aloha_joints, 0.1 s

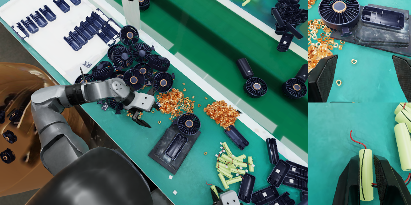R joints 5 -59 6 6 21 -2 58, 205 -215 11, 31 64 -71, 90 -44 0, 14. L joints -16 71 -15 -27 -41 33 -46, 228 101 94, 21 -74 -64, -95 -32 5, 64. Camera 117 -10 708, 23 23 -95, 70 -72 0
[-0.272, 1.236, -0.269, -0.469, -0.715, 0.572, -0.810, 0.78, 0.081, -1.023, 0.111, 0.112, 0.361, -0.028, 1.004, 0.18]

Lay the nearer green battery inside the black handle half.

[-0.287, 1.256, -0.261, -0.395, -0.677, 0.488, -0.895, 0.80, 0.081, -1.023, 0.111, 0.112, 0.361, -0.028, 1.004, 0.00]
